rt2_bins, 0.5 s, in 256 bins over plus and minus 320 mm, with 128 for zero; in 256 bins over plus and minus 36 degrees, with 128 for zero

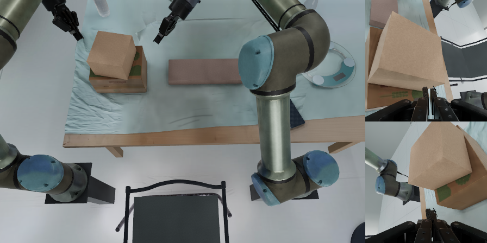R 504 78 244, -58 63 -51, 58 -11 -80, 1. L 509 382 265, -55 -44 -71, -82 15 55, 6. Camera -157 -16 993, 39 1 -92, -1 -100 -1

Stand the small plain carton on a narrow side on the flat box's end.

0 114 153 140 133 137 127 237 128 128 128 128 128 128 237
